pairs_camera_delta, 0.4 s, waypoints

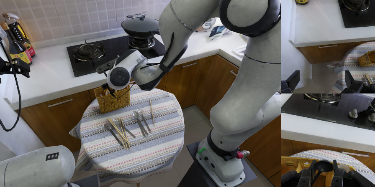R -151 -63 899, -21 -2 98, 86 -47 18, 37. L -452 -55 571, -13 24 96, 95 -25 19, 87. Camera 791, 0 -68 -73

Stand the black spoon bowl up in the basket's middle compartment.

R: position x=-2 y=+17 z=+13 rotation rx=-0.7 ry=+0.3 rz=-0.9 grip=-36 | L: position x=+0 y=+0 z=+0
